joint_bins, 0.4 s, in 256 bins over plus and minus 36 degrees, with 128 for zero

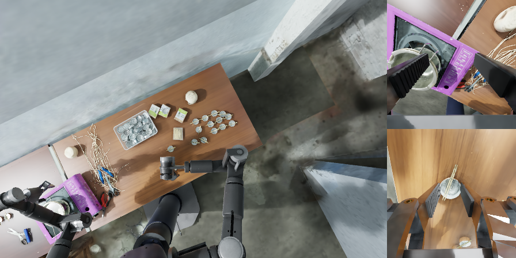R joints -34 65 14 -102 60 95 -38, 344 -216 32, 0 -1 -100, 94 34 0, 36. L joints -130 -104 89 -104 24 145 -31, 455 431 203, -4 4 -100, 67 -74 -6, 74. Camera 436 -383 1431, 7 -2 -100, -33 -94 0

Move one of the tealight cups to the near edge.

126 128 128 129 126 127 127 118 128 128 128 128 128 128 128 253
